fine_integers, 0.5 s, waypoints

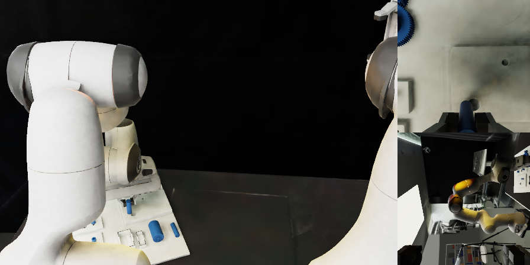R 401 -310 615, -40 91 -10, 4 -10 -99, 78. L 469 277 71, -1 2 -100, 36 -93 -2, 15. Camera -387 31 880, 84 3 -54, 4 -100 0
40133,-31031,61518,-16496,-3462,3152,7800,46884,27688,7051,-30717,-5722,131,1476

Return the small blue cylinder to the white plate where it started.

40141,-31031,61528,-16502,-3463,3148,7800,47109,26648,7006,-30852,-6001,98,0
